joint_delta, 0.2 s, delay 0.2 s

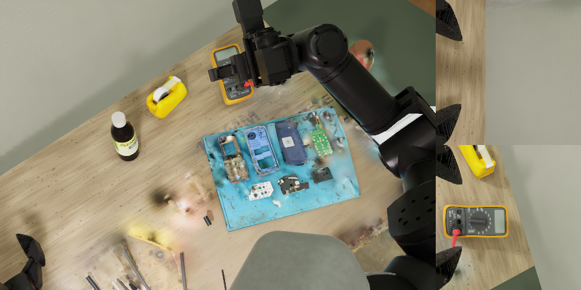R joints -29 -43 3 -101 -120 58 -88, 529 -395 130, 51 -21 -83, -43 -90 -3, 92. L joints 0 9 3 -119 8 43 -5, 588 245 88, 95 -11 -30, -11 -99 0, 92. Camera 132 57 975, 31 -30 -90, -70 -71 0

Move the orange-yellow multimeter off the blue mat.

R485481530519485492493500
